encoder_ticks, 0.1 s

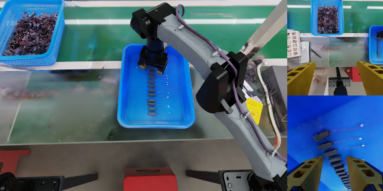R joints 35 161 159 -88 0 58, 423 -52 16, 0 0 -100, -39 -92 0, 51. L joints 13 76 98 -83 7 10, 274 392 317, 50 -1 -87, 1 -100 2, 93. Camera 62 0 547, 41 -2 -91, -3 -100 1
2448,3884,3862,1048,2048,2709,51,2190,2913,3169,1101,2126,2162,93

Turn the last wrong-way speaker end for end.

2448,3880,3862,1051,2048,2709,39,2190,2913,3169,1101,2126,2162,93
